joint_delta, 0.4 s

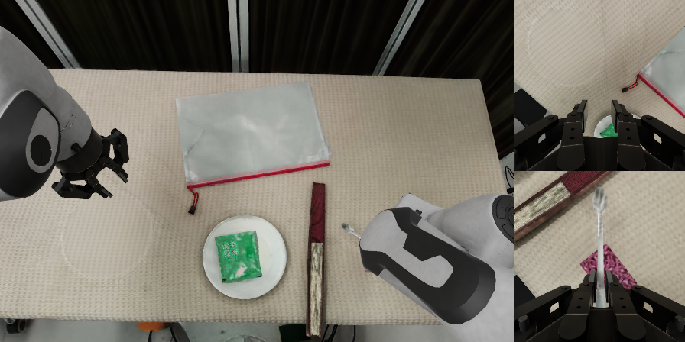R joints -23 -11 16 -170 28 156 -132, 309 -295 76, 1 14 -99, 80 -59 -7, 10. L joints -4 -17 4 -146 -7 123 -91, 395 229 224, -11 -13 -99, 78 -63 0, 28. Camera 188 -16 860, 35 -1 -94, 3 -100 2

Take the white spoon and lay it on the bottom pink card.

R491578473503510573445490 L500500500500500500500499
